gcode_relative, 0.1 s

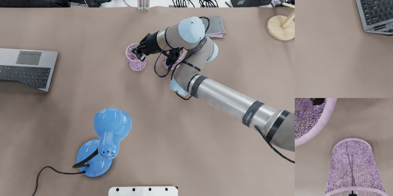R 661 29 95, 25 64 -73, -93 36 0, 1. L 415 809 227, 0 9 -100, -33 -94 -8, 87. Camera 188 -15 796, 34 -1 -94, -1 -100 1

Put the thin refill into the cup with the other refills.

T1 G91 G1 X0.0 Y0.0 Z0.0 A0.0 B0.0 C0.0 S0.0
T2 G91 G1 X0.0 Y0.0 Z0.0 A0.0 B0.0 C0.0 S87.6
